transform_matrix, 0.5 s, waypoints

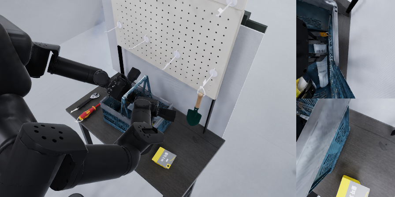R 499 -58 44, 10 4 -99, -88 -47 -10, 73. L 562 92 70, 52 -1 -86, 7 -100 6, 28. Camera 3 -508 1013, 49 45 -75, 67 -74 0
right matrix: 0.472 -0.876 0.096 0.499 -0.881 -0.471 0.040 -0.058 0.011 -0.103 -0.995 0.044; gripper: 0.073
left matrix: 0.854 0.075 0.515 0.562 0.095 -0.995 -0.013 0.092 0.512 0.060 -0.857 0.070; gripper: 0.028

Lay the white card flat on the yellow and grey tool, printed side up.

right matrix: 0.472 -0.876 0.098 0.501 -0.882 -0.470 0.038 -0.057 0.013 -0.104 -0.994 0.047; gripper: 0.032
left matrix: 0.844 0.068 0.531 0.563 0.094 -0.995 -0.022 0.093 0.527 0.068 -0.847 0.066
